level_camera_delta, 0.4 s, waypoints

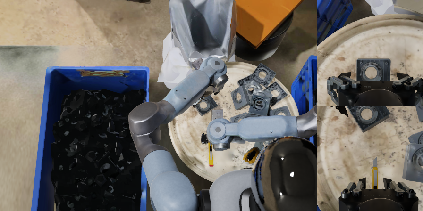R 209 1702 508, 0 99 17, 100 0 1, 39. L 190 1697 684, 0 100 0, 85 0 53, 103. Camera 1718, 0 93 36, 100 0 0

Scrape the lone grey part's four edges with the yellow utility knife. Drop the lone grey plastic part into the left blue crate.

R500512501500500500499 L501510499500500500500
